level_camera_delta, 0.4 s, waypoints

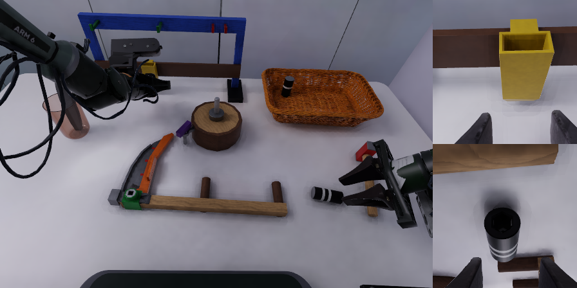R 266 386 225, -63 76 13, -20 0 -98, 37. L -176 368 520, 4 54 84, 100 -6 -1, 40. Camera 439, 2 76 65, 100 -3 0

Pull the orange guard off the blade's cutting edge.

R503494502501499499502 L518500437468510482499
